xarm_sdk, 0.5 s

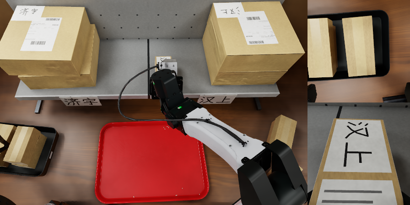R 454 -41 191, 86 5 -51, 5 -100 -1, 60. L 202 468 223, 26 -5 -96, -14 -99 1, 93. Camera 51 0 784, 46 -1 -89, 1 -100 1
right.set_servo_cartesian([454.0, -41.4, 191.0, -179.1, -59.3, 2.3])
right.set_gripper_position(549)
left.set_servo_cartesian([202.0, 468.3, 223.3, 179.5, -15.5, -8.1])
left.set_gripper_position(847)

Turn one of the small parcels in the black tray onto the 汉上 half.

right.set_servo_cartesian([459.8, -45.0, 198.4, -180.2, -60.3, 2.3])
right.set_gripper_position(183)
left.set_servo_cartesian([197.8, 472.2, 222.4, 180.0, -14.9, -9.8])
left.set_gripper_position(850)
